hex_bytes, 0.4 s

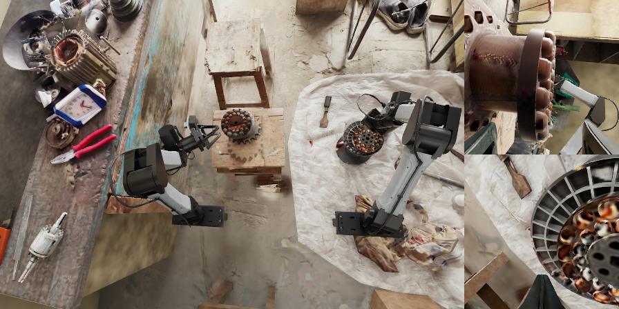R 406 1083 408, -27 93 26, 67 37 -64, 0. L -219 853 332, 89 14 43, 12 -99 8, 61. Camera 945, -17 95 26, 98 18 0

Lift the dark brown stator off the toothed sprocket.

8106579233F67FB82DFFF7FD7FC8008038017F85DC
